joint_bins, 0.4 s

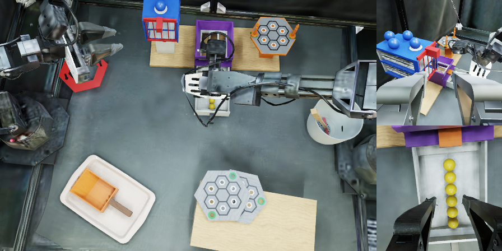R joints -11 28 -2 -22 61 90, 149 -15 39, 34 0 -94, 1 -100 0, 34. L joints 30 -55 61 9 8 -9, 151 214 270, 49 -83 -27, -86 -51 0, 29. Camera -225 24 916, 29 2 -96, 10 -99 1

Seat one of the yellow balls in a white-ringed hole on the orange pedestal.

128 129 128 128 128 128 134 128 128 128 128 128 128 117
